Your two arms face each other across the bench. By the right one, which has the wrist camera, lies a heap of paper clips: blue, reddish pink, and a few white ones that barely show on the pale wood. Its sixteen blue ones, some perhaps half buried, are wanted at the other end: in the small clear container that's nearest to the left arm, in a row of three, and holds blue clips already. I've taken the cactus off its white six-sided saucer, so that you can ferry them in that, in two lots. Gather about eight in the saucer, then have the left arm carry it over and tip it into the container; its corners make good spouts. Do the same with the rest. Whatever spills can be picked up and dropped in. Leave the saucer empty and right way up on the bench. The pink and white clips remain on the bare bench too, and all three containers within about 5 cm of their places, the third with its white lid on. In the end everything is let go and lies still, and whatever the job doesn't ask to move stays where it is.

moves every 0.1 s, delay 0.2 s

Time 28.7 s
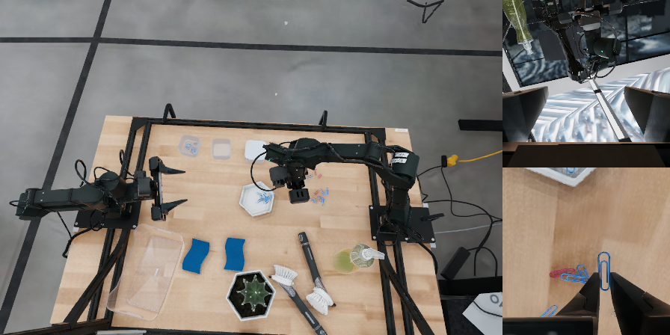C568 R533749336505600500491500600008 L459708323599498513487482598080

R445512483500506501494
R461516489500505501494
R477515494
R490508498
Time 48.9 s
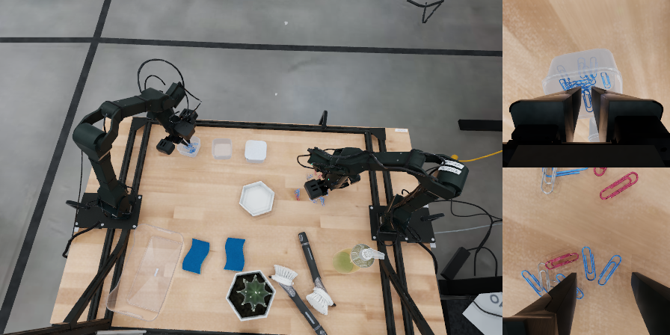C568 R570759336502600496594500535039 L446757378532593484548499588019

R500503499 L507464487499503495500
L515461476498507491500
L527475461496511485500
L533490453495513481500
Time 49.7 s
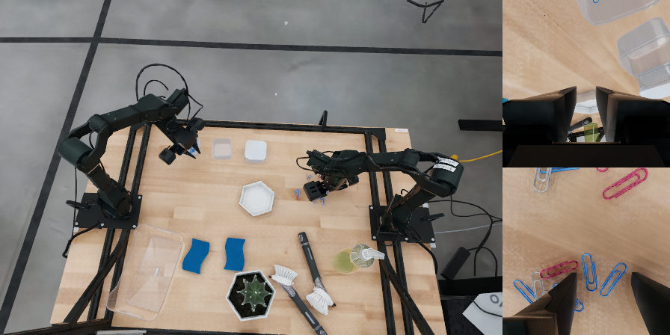C568 R570761336502600496594500535039 L461740356553579468563489577019

L507499490499502496500
L502500496
hold
hold
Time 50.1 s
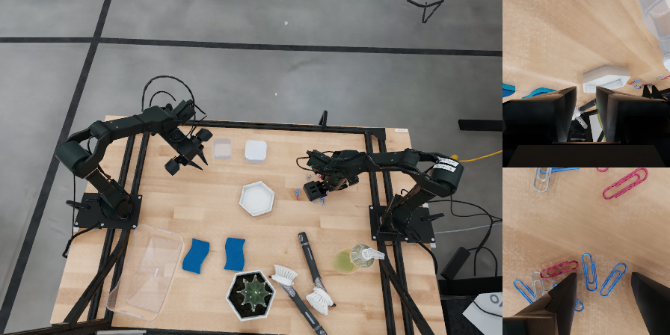C568 R570761336502600496594500535039 L467739347559571461567484572019

hold
R500501500500500500462
R500500500500500500462
R501500500500500500476
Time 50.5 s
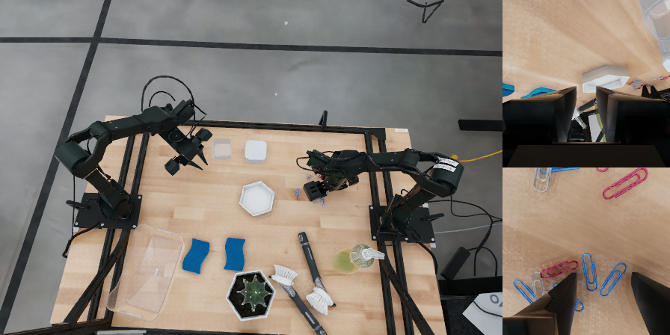C568 R570761336502600496594500535025 L466739347559571462567484572019

R500500500500500500494
R500500500500500500494
R500500500500500500494
R498485499
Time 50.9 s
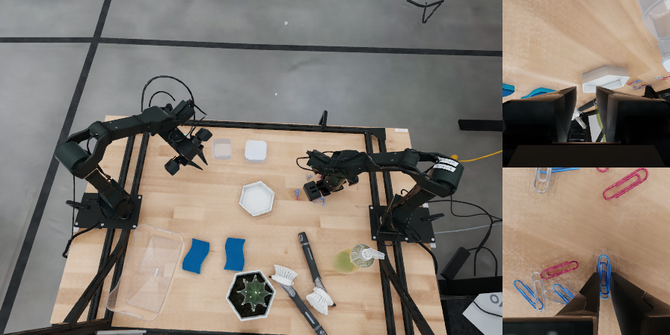C568 R570761336502600496594500535008 L466739347559571462567484572019

R496470500
R473469494499502500494
R449475491499504500494
R434485488500505501494
R432493488500506500494
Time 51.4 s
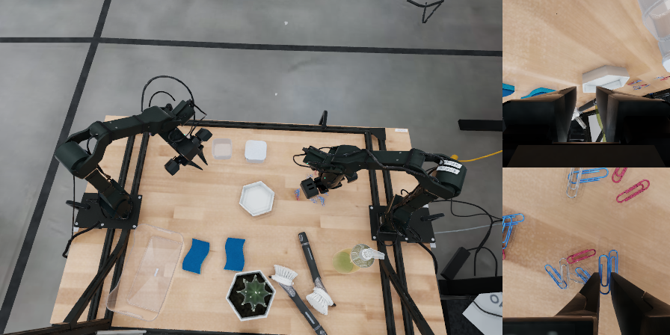C568 R559750334502600495595500533007 L466739347559571462567484572019

R431498487500506500494
R430497487500506500494
R434504489500505500494
R437511490500505500494
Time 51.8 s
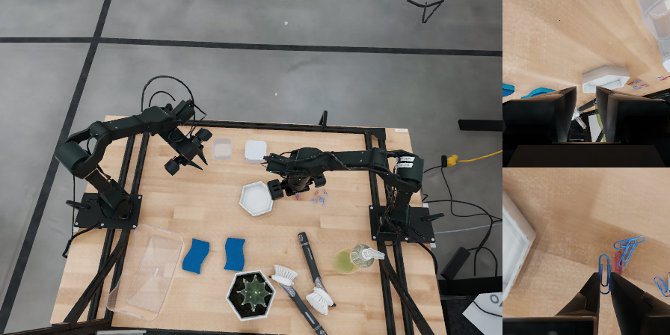C568 R535749331501600495597500526007 L466739347559571462567484572019

R457516493499504500494
R475517495
R491511498
R496503500
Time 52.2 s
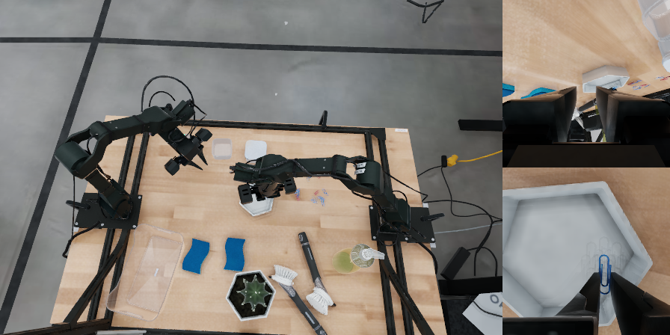C568 R514754328502600495598499520007 L466739347559571462567484572019

hold
hold
hold
hold
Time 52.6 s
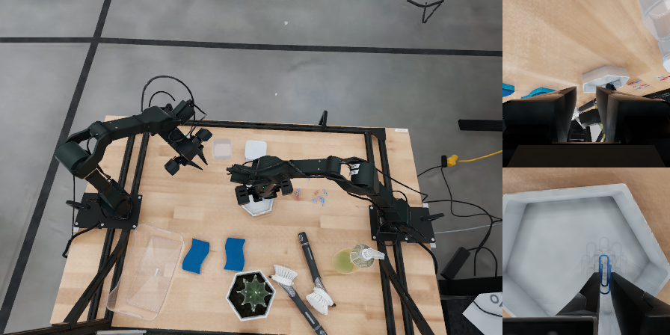C568 R512756328502600495598499520007 L466739347559571462567484572019

R509490502500500500514
R518479502500500500511
R539483506500498500508
R556493509501495500500
R563501511501494500500
R564503511500494500500
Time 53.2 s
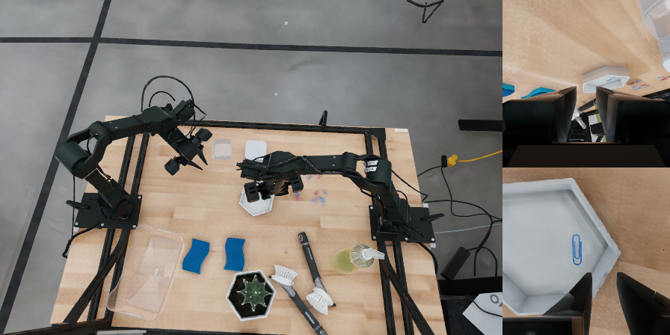C568 R526750329502600495597499523018 L466739347559571462567484572019

R565504511500495500500
R564504511501495500500
R562509510501495500500
R559514510501494500500
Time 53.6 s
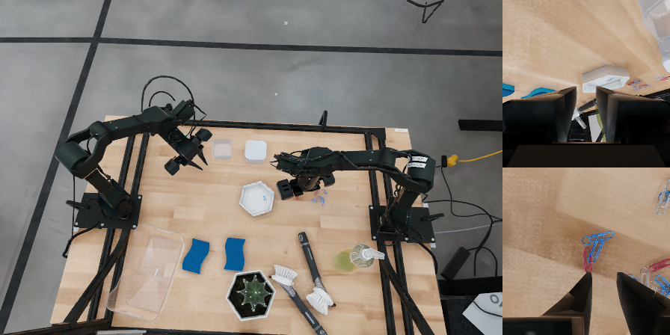C568 R549750333502600495596499529018 L466739347559571462567484572019

R542515507500496500500
R525513504500497500500
R510507502
R503502500
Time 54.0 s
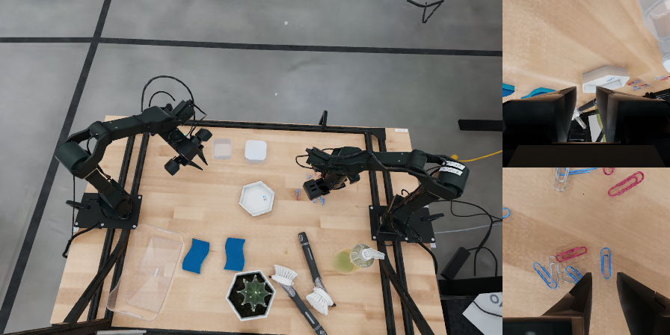C568 R569755335502600495594500535018 L466739347559571462567484572019

hold
hold
hold
hold
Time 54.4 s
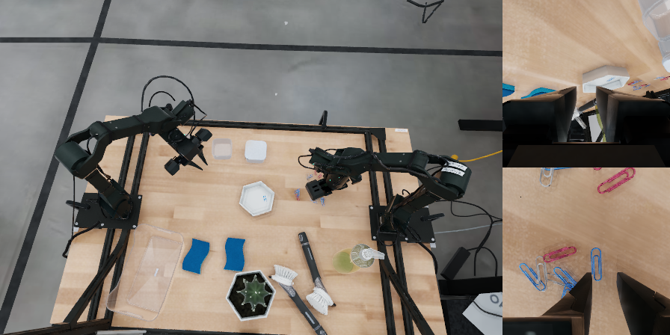C568 R571756335502600495593500536018 L466739347559571462567484572019

R498504500500498500500
R495508500500495500500
R496510500500496500500
R498510500
R500508499
R500506499
